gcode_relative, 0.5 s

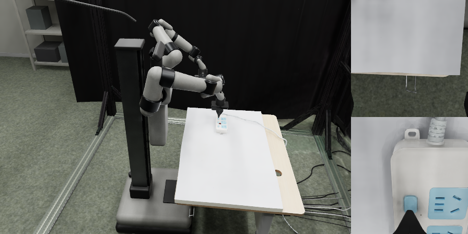R 381 195 52, -1 0 -100, 100 -4 -1, 0. L 272 350 150, 0 -34 -94, -100 0 0, 88. Base. Camera 219 -1312 1066, -6 82 -56, 100 7 0

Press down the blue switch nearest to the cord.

T1 G91 G1 X3.4 Y1.9 Z-7.7 A-0.1 B0.1 C0.1 S0.0
T2 G91 G1 X0.0 Y0.0 Z0.0 A0.0 B0.0 C0.0 S89.6
